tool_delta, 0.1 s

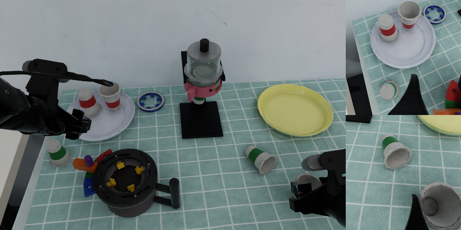R 246 527 289, -12 70 71, 99 0 16, 51. L -223 438 398, 22 77 59, 95 -3 -32, 55. Camera 586, -3 73 68, 100 4 0

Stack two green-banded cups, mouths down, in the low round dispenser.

R500500500500500500492 L436450513508485492501
